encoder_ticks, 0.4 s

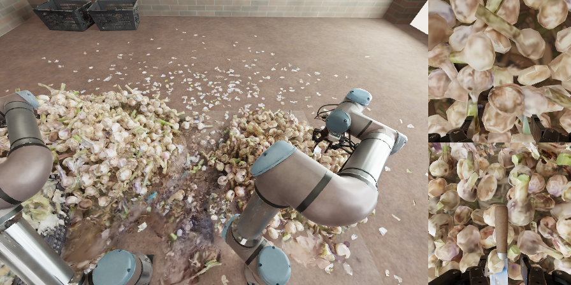R joints 43 -79 89 -99 -90 -12, 479 -595 237, -1 0 -100, 57 82 0, 45. L joints 129 -51 52 -115 -106 23, 632 853 295, 48 3 -87, -21 97 -8, 74. Camera -67 -54 964, 63 -2 -78, -2 -100 1
2534,1150,3063,919,1024,1913,45,3512,1471,2635,740,845,2306,74

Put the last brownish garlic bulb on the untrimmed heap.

2534,1150,3063,919,1024,1913,44,3513,1481,2501,865,845,2306,73
